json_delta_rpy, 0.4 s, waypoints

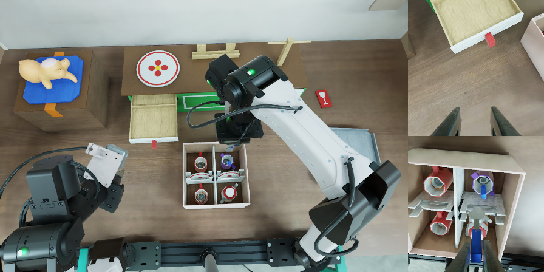R 269 -53 204, -12 5 -99, 5 -100 -6, 7. L 196 228 225, 59 -16 -79, -40 -91 -12, 22. Camera 68 28 791, 35 -1 -94, -3 -100 0

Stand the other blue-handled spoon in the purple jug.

{"right": {"position": {"x": 3.5, "y": -2.8, "z": -30.5}, "rotation": {"roll": -3.2, "pitch": 2.0, "yaw": 0.7}, "grip": 0.03}, "left": {"position": {"x": 11.0, "y": 16.6, "z": 8.0}, "rotation": {"roll": -2.2, "pitch": 4.8, "yaw": -1.5}, "grip": 0.25}}
